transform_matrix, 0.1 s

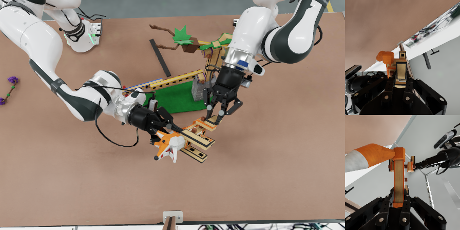R 699 39 398, 48 87 14, -65 25 71, 31. L 650 156 403, 78 -36 -52, 55 78 30, 31. Camera 867 30 1046, -34 -1 -94, 2 100 -2
right matrix: -0.585 -0.653 0.480 0.699 0.432 0.250 0.866 0.039 -0.686 0.715 0.136 0.398; gripper: 0.031
left matrix: -0.294 0.553 0.779 0.650 0.520 0.777 -0.355 0.156 -0.802 0.301 -0.516 0.403; gripper: 0.031

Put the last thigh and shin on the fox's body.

right matrix: -0.586 -0.653 0.480 0.698 0.431 0.251 0.867 0.039 -0.686 0.715 0.134 0.397; gripper: 0.000
left matrix: -0.295 0.552 0.780 0.653 0.522 0.776 -0.352 0.156 -0.800 0.303 -0.518 0.401; gripper: 0.000
